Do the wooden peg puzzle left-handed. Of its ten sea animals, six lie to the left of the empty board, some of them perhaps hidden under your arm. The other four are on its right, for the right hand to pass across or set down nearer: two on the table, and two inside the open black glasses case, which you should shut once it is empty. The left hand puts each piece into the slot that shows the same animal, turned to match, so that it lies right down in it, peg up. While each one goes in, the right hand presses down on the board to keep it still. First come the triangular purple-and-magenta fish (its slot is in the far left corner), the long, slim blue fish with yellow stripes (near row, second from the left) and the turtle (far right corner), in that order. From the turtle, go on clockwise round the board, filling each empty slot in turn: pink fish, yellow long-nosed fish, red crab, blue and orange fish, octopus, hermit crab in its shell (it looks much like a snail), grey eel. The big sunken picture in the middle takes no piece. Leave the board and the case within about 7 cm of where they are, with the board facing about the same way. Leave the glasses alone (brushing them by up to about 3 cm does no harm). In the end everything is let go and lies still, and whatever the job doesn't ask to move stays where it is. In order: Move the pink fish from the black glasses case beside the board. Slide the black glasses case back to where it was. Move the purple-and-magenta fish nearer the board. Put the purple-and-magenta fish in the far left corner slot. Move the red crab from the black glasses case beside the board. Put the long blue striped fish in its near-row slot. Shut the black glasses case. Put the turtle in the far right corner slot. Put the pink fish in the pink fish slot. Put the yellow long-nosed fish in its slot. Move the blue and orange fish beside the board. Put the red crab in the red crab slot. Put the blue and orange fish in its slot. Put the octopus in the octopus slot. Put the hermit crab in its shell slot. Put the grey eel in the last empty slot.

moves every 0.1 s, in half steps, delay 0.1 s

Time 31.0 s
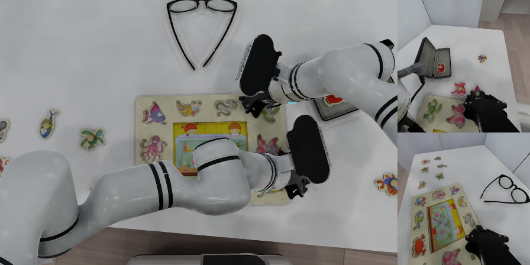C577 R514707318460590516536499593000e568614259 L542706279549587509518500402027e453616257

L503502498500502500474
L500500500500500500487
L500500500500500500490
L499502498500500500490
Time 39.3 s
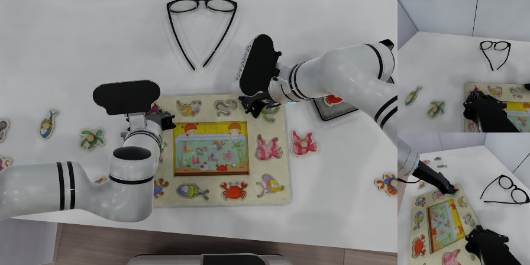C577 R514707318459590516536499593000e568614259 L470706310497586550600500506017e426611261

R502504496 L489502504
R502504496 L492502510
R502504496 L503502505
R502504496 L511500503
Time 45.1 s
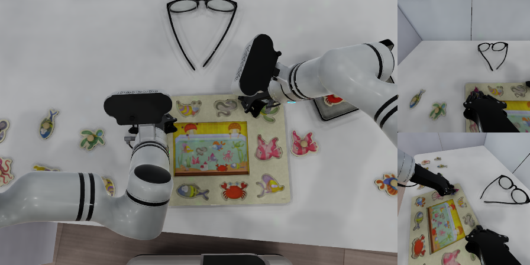C577 R513707318459590516536499593000e568614259 L470705310491582557600508504017e430611262

R504506495
R504506495
R504506495
R504506495
R504506495 L498500501490500494500
R504506495 L498502504482500490500
R504506495 L497498514491498489500
R504506495 L503498510500498488500
R504506495 L503500498500500493500
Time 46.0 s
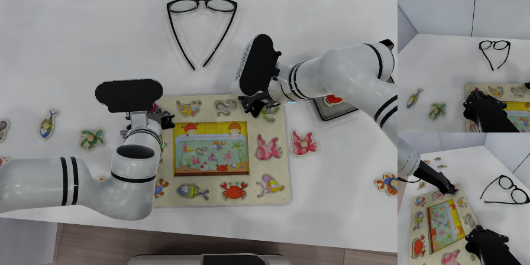C577 R513707318459590516536499593000e568614259 L470706310498586550600500504017e427609263

R504506495 L500498496
R504506495 L495498499
R504506495 L488500500
R504506495 L490500503e493506492
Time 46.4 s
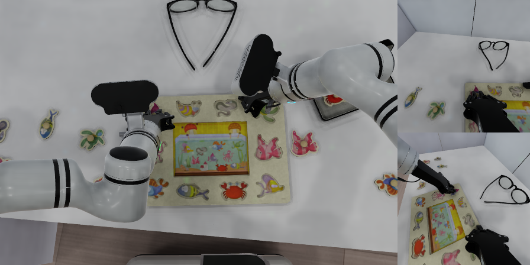C577 R513707318459590516536499593000e568614259 L470706310499587550600500504017e425609262

R504506495 L499500505e499506494
R504506495 L502500503
R504506495 L504500500
R504506495
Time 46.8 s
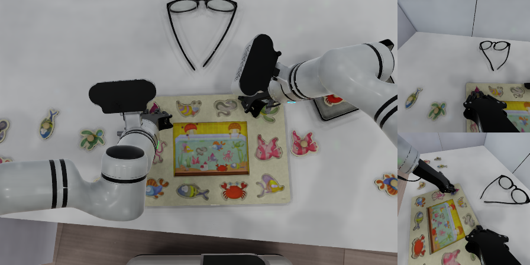C577 R513707318459590516536499593000e568614259 L469706310499587550600500504017e424609262

R504506495
R504506495 L500498504
R504506495 L500498504
R504506495
R504506495
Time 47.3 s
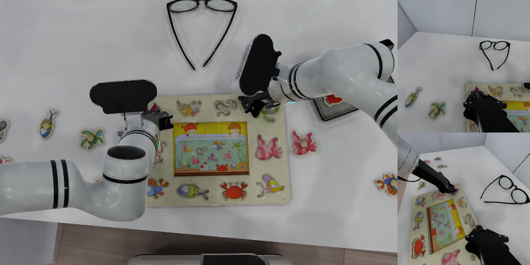C577 R513707318459590516536499593000e568614259 L470706310498587550600500504017e424609262

R504506495
R504506495
R504506495 L503500498
R504506495 L508500493
R504506495 L499500494
R504506495 L491500496
R504506495 L487502505
R504506495 L493502509
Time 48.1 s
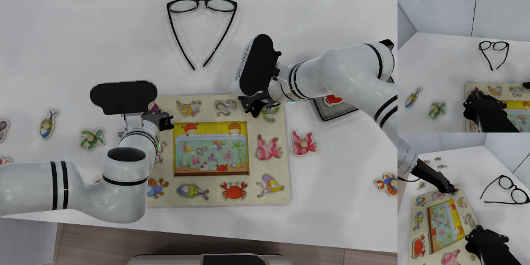C577 R513707318459590516536499593000e568614259 L469705310499586550600500503017e425609262

R504506495 L503502505
R504506495 L509500504
R504506495 L505500497
R504506495 L498500492
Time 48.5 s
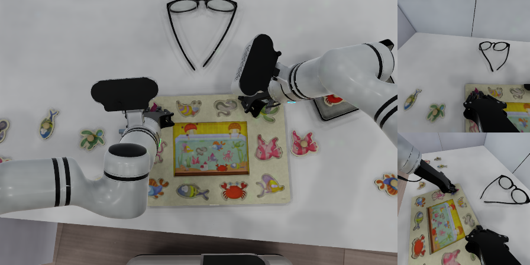C577 R513707318459590516536499593000e568614259 L470705311499586550600500503017e425609262

R504506495 L496502493
R504506495 L493504497
R504506495 L495502499
R504506495 L496502498
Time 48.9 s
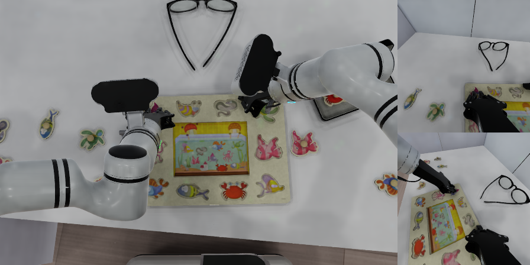C577 R513707318459590516536499593000e568614259 L470705310499586550600500503017e425609262

R504506495 L496502498
R504506495 L498502497
R504506495 L496502498
R504506495
R504506495
R504506495
R504506495
R504506495 L501502497
R504506495 L502504499
R504506495 L500504500500500500484
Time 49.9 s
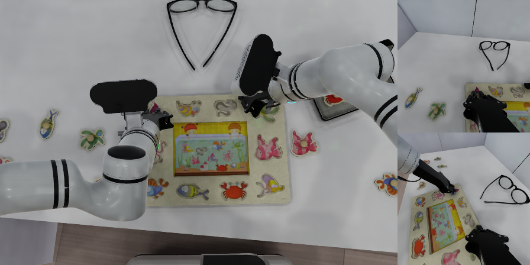C577 R513707318459590516536499593000e568614259 L469706310498587550600500504017e425609262

R504506495 L500502500501500502484
R504506495 L500500500501500502490
R504506495 L500500500500500500490
R504506495 L500500500500500500490
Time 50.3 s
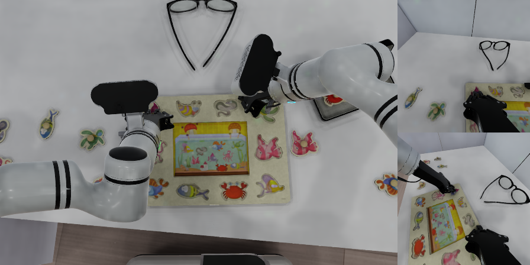C577 R513707318459590516536499593000e568614259 L469706310498586550600500504012e425610261

R504506495
R504506495
R504506495
R504506495
R504506495
R504506495
R504506495
R504506495
R504506495 L500496500
R504506495 L500490500500504500490
R504506495 L500486500
R504506495 L498488501
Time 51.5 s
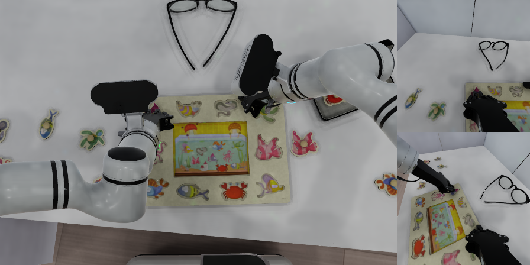C577 R513707318459590516536499593000e568614259 L470705310499586550600500503012e424609262

R504506495 L499492503
R504506495 L499494503
R504506495 L502496503
R504506495 L502498503
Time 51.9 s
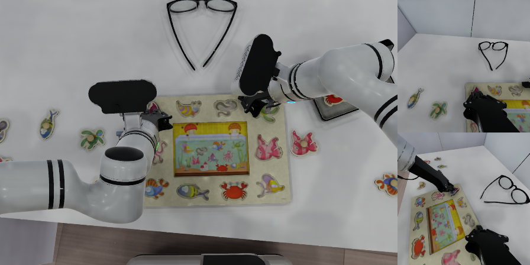C577 R513707318459590516536499593000e568614259 L469704309499587550600500502012e423608262

R504506495 L502498503
R504506495 L502498503
R504506495
R504506495
R504506495
R504506495
R504506495 L503500501505502492490
R504506495 L504502502510502482490
R504506495 L495510496508500486490
R504506495 L492510495504500491490
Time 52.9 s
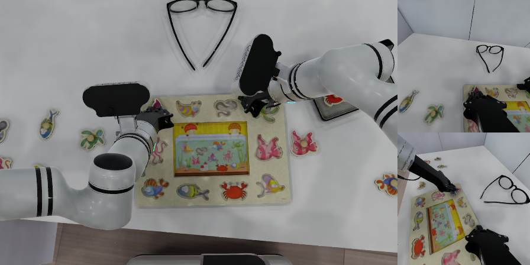C577 R513707318459590516536499593000e568614259 L470704311506583555600492501012e419609259

R504506495 L499506494
R504506495 L495506496
R504506495 L496504493
R504506495 L491504493
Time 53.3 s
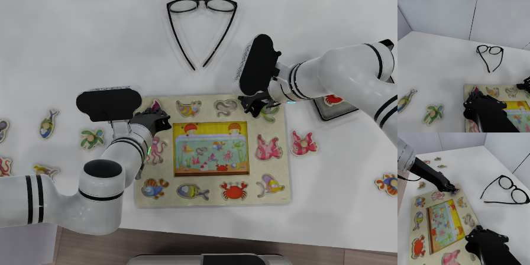C577 R513707318459590516536499593000e568614259 L470705310509583556599489500012e417610257

R504506495 L492504495499498503514
R504506495 L496504498499498503505
R504506495 L499502498
R504506495
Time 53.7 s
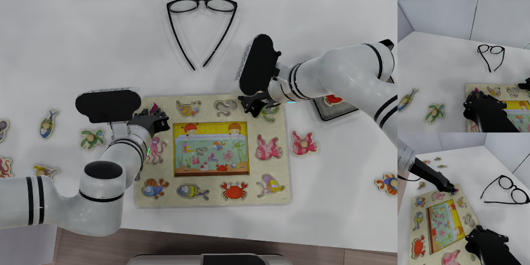C577 R513707318459590516536499593000e568614259 L469705310507583555600490501017e417610257

R504506495
R504506495
R504506495
R504506495
R504506495
R504506495
R509478495499502498525 L491480496493494504509
R515450494499504498525 L483460494486488511509
R562456484502508499518 L445466493479480512506
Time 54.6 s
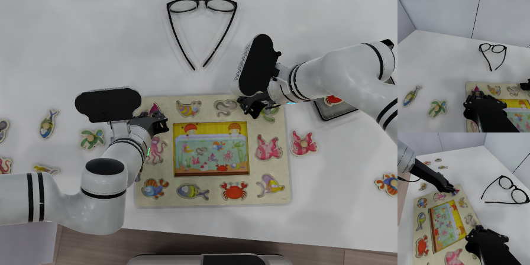C577 R513702317459590516538500593020e574614256 L467702309502586551600494506024e417607259

R606480467502514499500 L410488482473474509500
R641504451499518498500 L383498476469468502500
R638504450500518500500 L384496478467466496500e434470479
R642504473498520501500 L378498475467462492500e431476467
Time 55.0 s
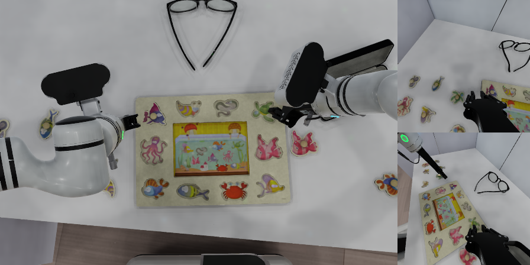C577 R536699309460589522547500588023e590614246 L448700304492595529597500526025e410600261

R643500498501520502500 L378502470468460489500
R629498514501518502500 L390502475473466490500
R614500511500514500500 L404500480479472489500
R579496511501510502500 L430504484486480492500
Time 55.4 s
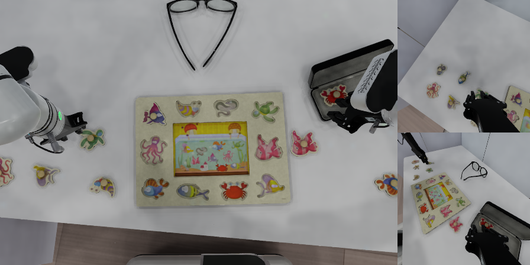C577 R560699310462589526556500583023e600612238 L429700298495599509589500545025e401596256

R558498507498506501500 L445506491492484495500
R525498504 L478504494497494495500
R505496504e496506498 L488500500
R497496502e495508496
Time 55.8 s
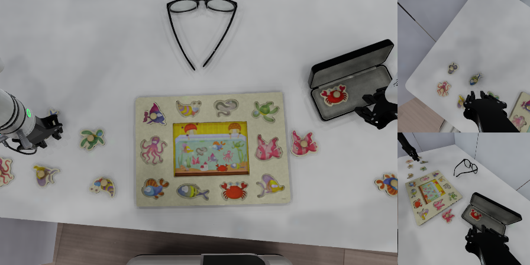C577 R570699311462588528559500581023e601610238 L420701296498600503586500552025e397594253

L497500502
L497500502
L497500502
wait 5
R478510518 L486508520502500503500
R456520536 L474518539505500504500
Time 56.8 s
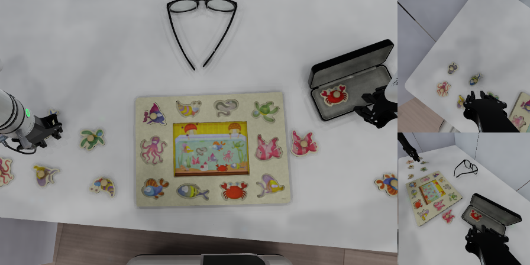C577 R569700312463589527559500581023e599612239 L418702298497600504585500552025e398595254

R446524539 L483524538507502503500
R454526532 L491526528
R470524520 L497524518
R478520513 L503522510
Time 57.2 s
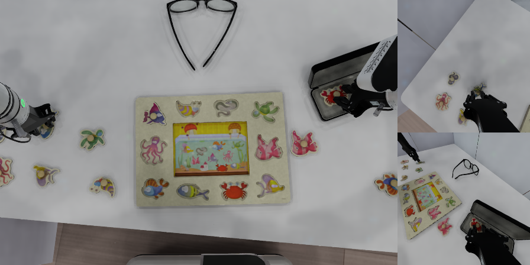C577 R561704318462589527559500581023e593613245 L414706304495600507586500552025e401597255

R491512505500500500476 L508512505500500500476
R495502503501500502476 L507504500500502500476
R498500501501500502488 L504500500500502500488
R500500500500502500489 L504500500500500500489
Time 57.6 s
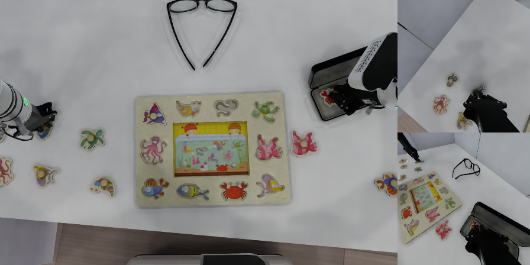C577 R559706319462588527558500581012e591614247 L414708305495600507586500551012e403599256

R500502500500502500489 L503500498500500500489
L503500498500502500489
hold
hold
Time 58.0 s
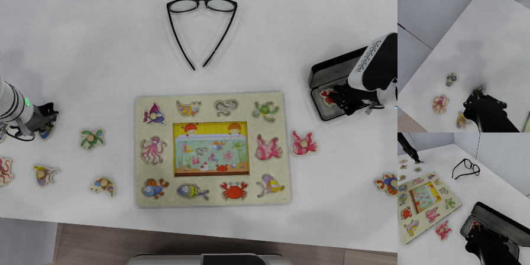C577 R559706319462588528559500581012e591614247 L415708305495600507586500551012e402598256

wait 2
R500488500 L505476497500504500490
R500476500 L513450495500508500490
R504472495 L548460479500528500490
R509476488 L584478461500546500490
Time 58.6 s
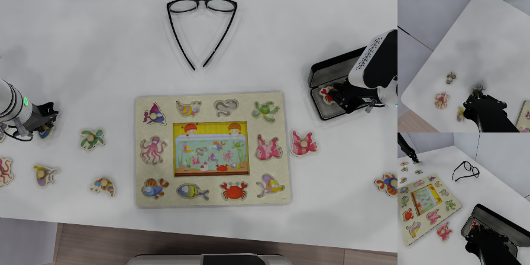C577 R559702319462588528559500581012e594614243 L419701303496600508591500542012e400595256

R501484434 L608494447499558498490
R490490385 L609496449500564500490
R479504359 L618498448500568500490
R467504366 L621498449500570500490e544530518
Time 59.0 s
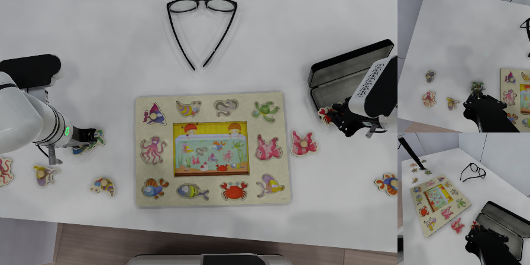C577 R555699304461588528559500581012e600615231 L439701293500600508600500505012e402596257

R462510381 L621498449500572500490e552536520
R467518394 L623500445499570498490
R478530436 L623500445499568498490
R489540469e474524469 L622498446500566500490
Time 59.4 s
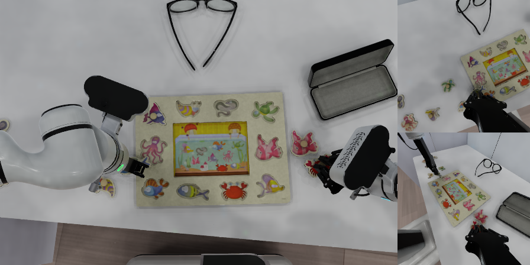C577 R547703280462588527559500581012e601618212 L466701280504600507586500449012e415601263

R498530492e479518485 L611502452502556499490
R496520493 L599506455500546500490e578528509
R498508501500500500514 L566518470500528500490e559530497
R499504498500500500513 L548524479499514498490
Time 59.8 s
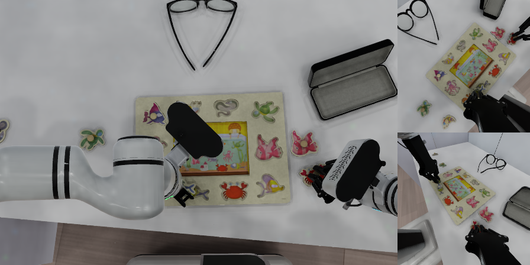C577 R547707279462588528559500581013e599620209 L486703271507600505565500424012e428605266

R498482497502498503510 L518516491500506500490
R494462494505496509500 L510504497
R468466477513494518500
R443480459518492526500
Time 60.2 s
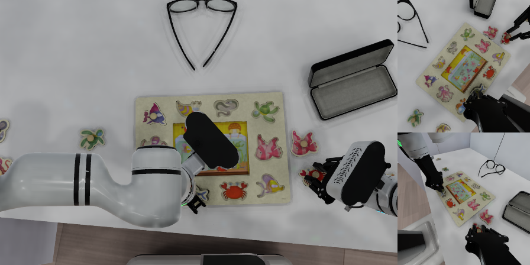C577 R543702279455583532556498583023e599619204 L488705270507600505563500423012e432607265

R436500452515492529476
R444514461513496525476
R460522472506500518488
R474522483501502509500
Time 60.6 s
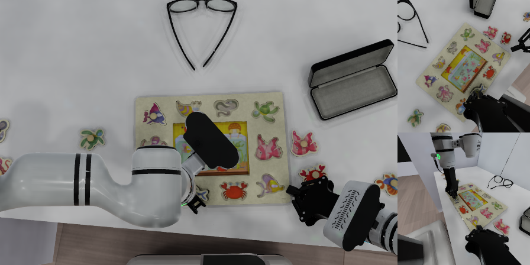C577 R533703270441572536551499586000e597619196 L488705270507600505563500423012e432607265

R486516497
R493514497
R497510499
R497510499
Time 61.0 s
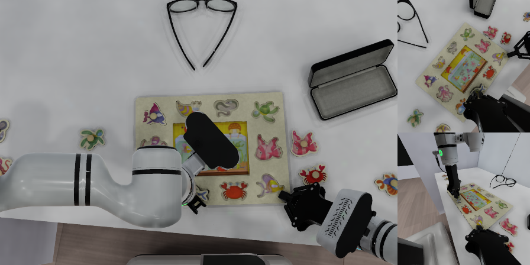C577 R530706270439570537552499585000e594621195 L488705270507600505563500423012e432607265

R501510497
R504510495
R506510494
R507510491
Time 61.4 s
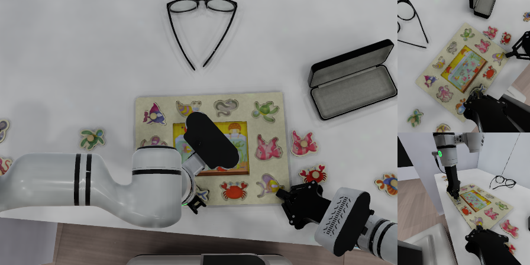C577 R529706270439569538552499585000e594621195 L488705270507600505563500423012e431607265

R507510491
R507508491
R507508491
R507510491
R507510491 L504502500499498491490
R507508491 L507504500498496480490
R507508491 L498506501497496483490
R507508491 L494504501497498490490
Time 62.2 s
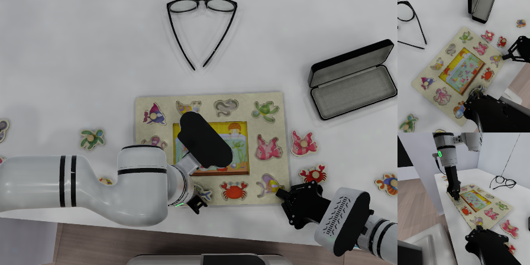C577 R529706270439569538552499585000e594621195 L489705271516599504564493423012e427608264

R507510491 L497504499
R507510491 L497504499
R507508491 L495502499
R507508491 L490502499
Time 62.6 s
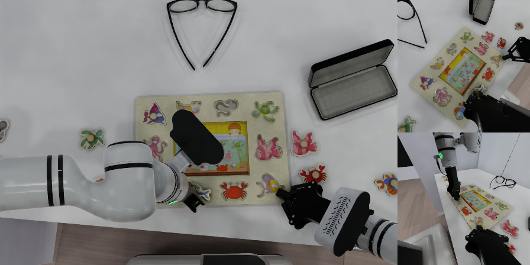C577 R529706270439569538552499585000e594621195 L489706271518598503563491423012e424608263

R507510491 L493502500500500500514
R507510491
R507508491
R507508491 L499500498500498500493
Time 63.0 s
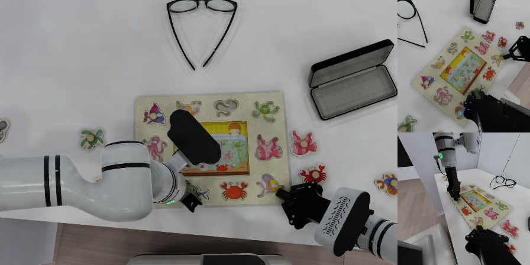C577 R529706270439569538552499585000e594621195 L488706271518598504563491423025e424608263

R507510491 L499500498500498500491
R507510491 L499500498498500501494
R507508491
R507508491
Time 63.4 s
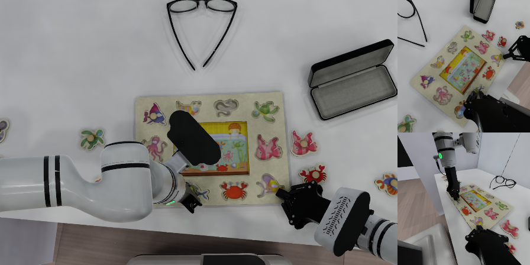C577 R529706270439569538552499585000e594621195 L488706270518598503563491423017e424608263

R507510491
R507510491
R508482493496502498500 L490476506505502504509
R509456495495506496500 L477452509510504508509
R510420508497512490500 L434466530511508507506
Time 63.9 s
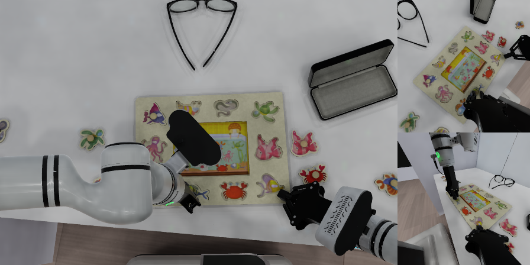C577 R530702270440570538555501584000e595620194 L486701271515599506563495422024e420605263

R514402515495518487500 L395488546510510506500
R525412546495522484500 L363502551505508504500
R533432564490526483500 L364502549501510502500e401458454
R534460596489528486500 L357502553501506502500e412460450
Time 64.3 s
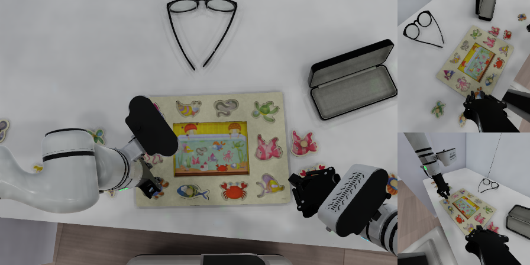C577 R534685277453577542568501573000e595620195 L467700280514599509555500416025e408598261

R534488615489528486500 L362500550500504500500
R535498621487528487500e464532638 L374500547500504500500
R532492623487528489500e459514638 L389500545500502500500
R531494622486528492500 L421502531
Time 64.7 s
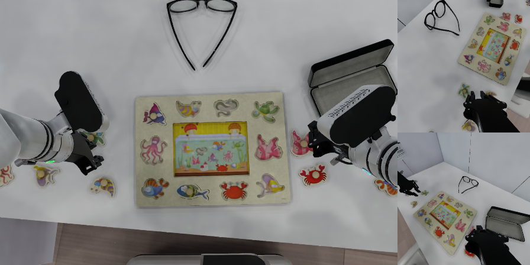C577 R544683303473586542585501552000e588625222 L438700291515599508548500412025e395590253

R531492622488526491500 L443504522499498498500e486502480
R532498620488526491500 L475502508e492508486
R533504622487526494500 L489502497
R527536605490524494500 L501502495
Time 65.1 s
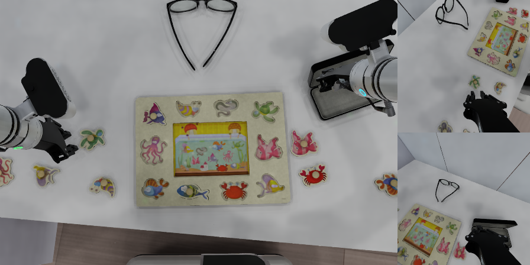C577 R553686327487592536595501533000e581620246 L430700294515599508548500412025e393589251

R518566589492520495500
R512538521495510499500
R508486470
R521484446
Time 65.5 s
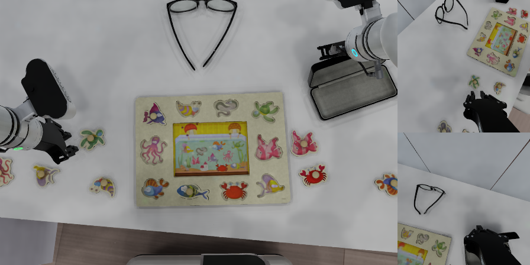C577 R555691335490593535597501524000e576616255 L430701294515599508548500413025e393589250

R532496437
R531506435
R528514437
R525526441
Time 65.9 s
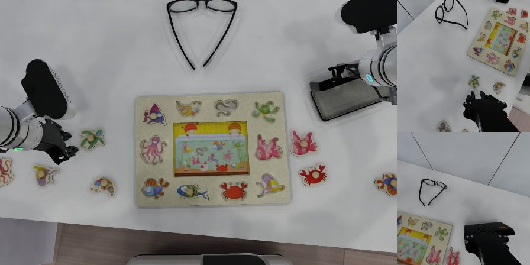C577 R560691323491593535597501524000e582621245 L430701293515599508548499413025e393589250

R524534446
R517538458
R511540468e493520465
R507530480e490516476
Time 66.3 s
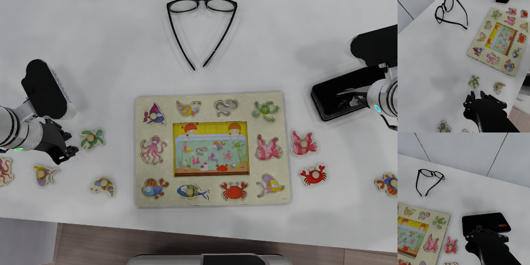C577 R563698314491594534597500524000e583625236 L430701293515599508548499413025e393589250

R503522486
R502510496
R501506497
R500484500
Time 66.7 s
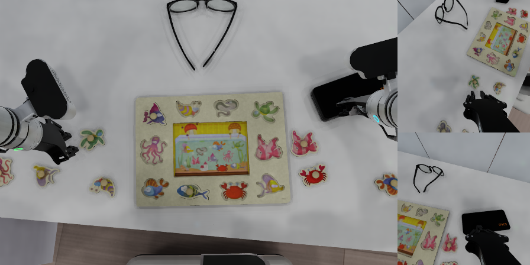C577 R564701313491594534597501523000e583627233 L430701293515599508548499413025e393589250

R501466497
R486470480505492501500
R471486459510486501500
R452502424517474506500
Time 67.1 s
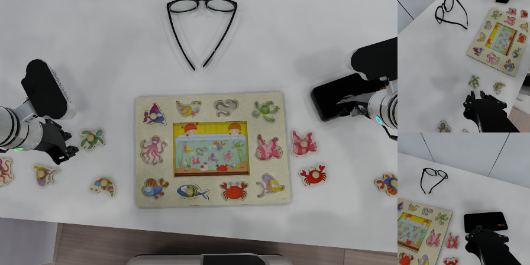C577 R560696309489592537596500529000e584627225 L430701293515599508548499413025e393589250

R438502411528460511500
R436508396527456519500
R439504397529454522500
R440502396530454527500
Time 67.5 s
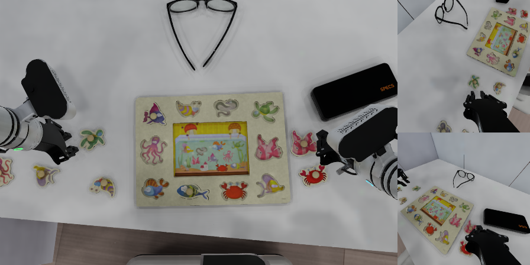C577 R546695293466581548582499558000e587627204 L430701293515599508548499413025e393589250

R442500402525458527500
R478502439512480516500e526466466
R483520459507484516500e496500489
R482520474507486512500
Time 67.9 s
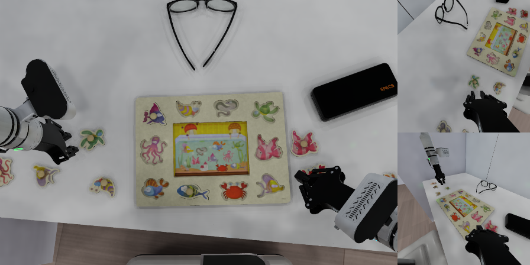C577 R536697276441565547560497580000e593619190 L430701293515599508548499413025e393589250

R468528461505482520500
R469534467509480515500
R472532477501492513500
R482518497501498506500
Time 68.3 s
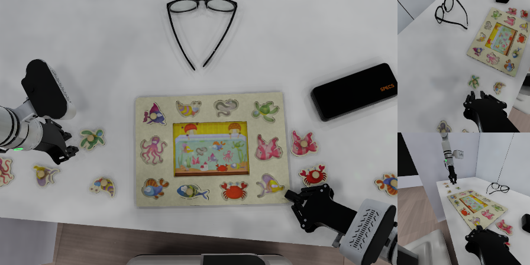C577 R531705269430558543552499586000e589623191 L430701293515599508548499413025e393589250

R493512500
R497508502
R498510501
R502510499
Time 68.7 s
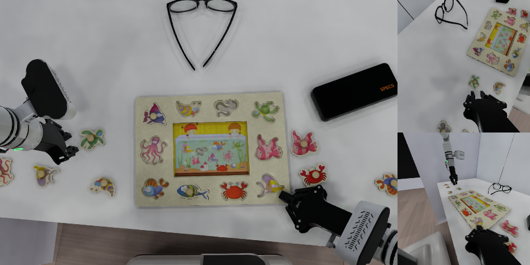C577 R530706270429556543552500585000e587625193 L430701293515599508548499413025e393589250

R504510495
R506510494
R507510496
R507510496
